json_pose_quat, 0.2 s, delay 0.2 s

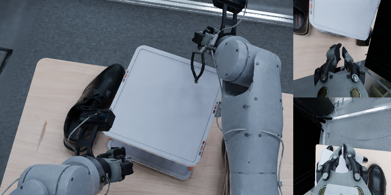R 684 -65 228, 63 33 -70, 6 -92 -38, 4. L 353 64 220, 42 -34 -84, 3 -92 39, 1. Camera 189 -7 1048, 36 6 -93, 16 -99 0
{"right": {"position": [0.684, -0.065, 0.228], "rotation": [0.193, -0.921, 0.036, -0.337], "gripper": 0.004}, "left": {"position": [0.353, 0.064, 0.220], "rotation": [0.192, 0.958, 0.058, 0.206], "gripper": 0.001}}

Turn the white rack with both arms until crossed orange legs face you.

{"right": {"position": [0.691, -0.054, 0.217], "rotation": [0.198, -0.924, 0.041, -0.325], "gripper": 0.000}, "left": {"position": [0.358, 0.050, 0.208], "rotation": [0.198, 0.958, 0.062, 0.196], "gripper": 0.000}}
